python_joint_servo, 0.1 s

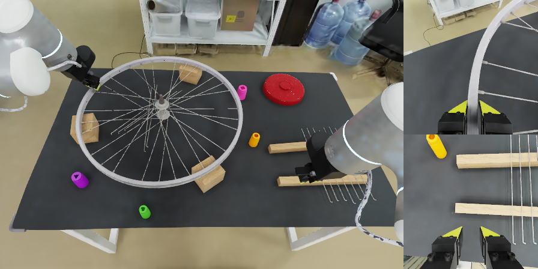R joints -50 -18 58 140 -73 27 57, 413 -312 109, 11 3 -99, 9 -100 -2, 24. L joints 3 -45 15 73 31 50 22, 797 388 84, 32 -13 -94, -39 -92 0, 14. Camera 150 15 722, 56 -4 -83, -1 -100 4
right.servo_j([-0.870, -0.307, 1.009, 2.440, -1.281, 0.464, 0.997])
right.gripper.move(0.024)
left.servo_j([0.057, -0.779, 0.265, 1.273, 0.540, 0.865, 0.388])
left.gripper.move(0.014)

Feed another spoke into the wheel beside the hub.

right.servo_j([-0.997, -0.194, 1.014, 2.474, -1.270, 0.561, 0.911])
right.gripper.move(0.025)
left.gripper.move(0.000)
